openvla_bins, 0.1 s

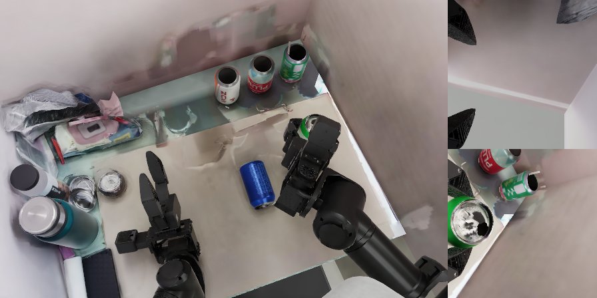R 212 -51 955, 32 -50 80, 90 43 -8, 62. L -162 21 829, -25 -86 -44, 4 45 -89, 92. Camera 1023, 0 -31 -95

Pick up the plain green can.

123 123 129 122 112 135 122 128 128 128 128 128 128 254
